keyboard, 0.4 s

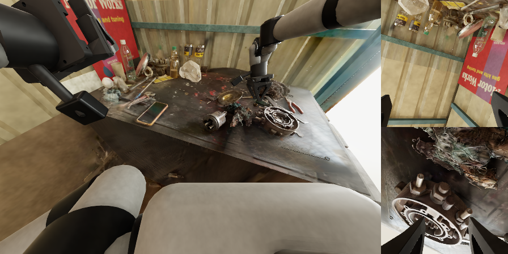R 293 264 440, 22 92 -33, 7 33 94, 40. L -187 58 253, 2 34 94, -94 32 -10, 89. Base. Camera 373, 0 71 70, 100 0 0

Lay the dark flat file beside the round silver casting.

R> d54 r12 w9 i11 e28 x1
